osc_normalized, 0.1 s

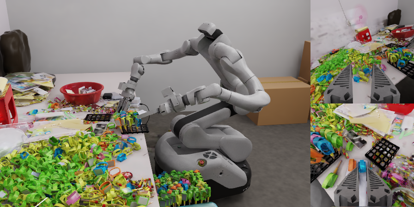R 535 -253 47, 48 23 -85, 43 -90 -1, 30. L 531 254 220, 81 -42 -40, -55 -79 -28, 77. Camera 972 1692 839, -32 -88 -34, -94 34 0

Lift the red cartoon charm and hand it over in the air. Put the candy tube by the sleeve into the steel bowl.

[-0.017, -0.004, 0.076, 0.003, 0.003, 0.001, 0.49, 0.025, 0.067, -0.027, -0.019, -0.003, 0.047, -0.31]
